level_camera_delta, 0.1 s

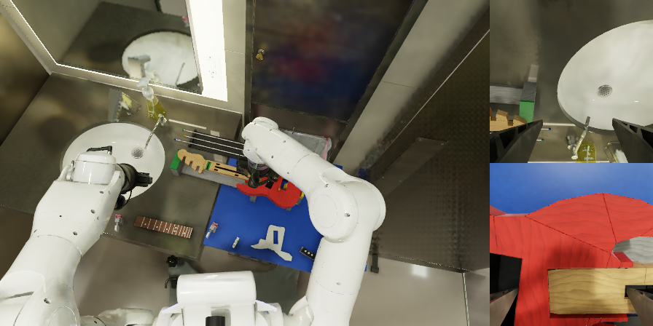R 59 987 437, 2 100 7, -96 0 28, 76. L -324 862 380, -8 91 41, -99 -11 6, 58. Camera 1083, 1 90 44, 100 -1 0

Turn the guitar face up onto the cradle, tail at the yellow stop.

R500500499500500500510 L500500500500500500501
